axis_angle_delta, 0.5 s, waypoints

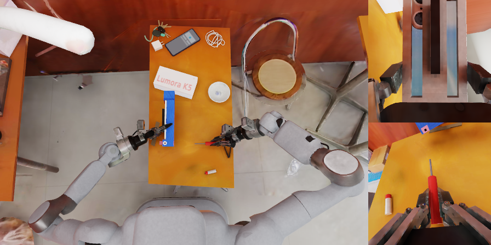R 371 -155 45, -14 75 -65, 98 0 -20, 16. L 444 23 107, 41 -91 7, -17 -1 98, 81. Camera 118 -30 1391, 25 0 -97, -1 -100 0

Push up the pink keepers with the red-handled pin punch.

right position: 0.0 -0.4 -0.2; rotation: 0.13 -0.85 -0.52 0.1; gripper: 0.0
left position: 0.0 -0.2 -0.8; rotation: 1.00 0.05 0.07 7.7; gripper: 4.1
